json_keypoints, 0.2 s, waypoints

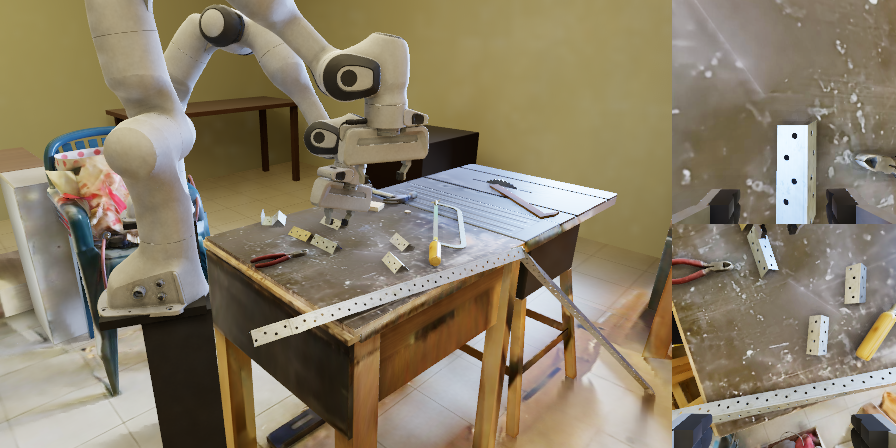R 456 -348 251, -1 0 -100, 100 5 -1, 76. L 432 -115 67, -28 -13 -95, -88 -37 30, 48. Camera 42 -1251 521, 30 88 -36, 95 -32 0
{"right": {"points": [457.2, -348.0, 371.1, 408.1, -350.5, 251.6, 503.8, -345.5, 250.6]}, "left": {"points": [465.2, -99.8, 181.8, 402.3, -127.5, 77.7, 461.7, -102.2, 57.1]}}

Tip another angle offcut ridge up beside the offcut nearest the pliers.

{"right": {"points": [457.1, -347.7, 371.3, 407.0, -350.4, 251.8, 504.5, -345.2, 250.7]}, "left": {"points": [435.5, -103.1, 189.7, 387.0, -122.6, 76.7, 447.6, -97.9, 65.9]}}
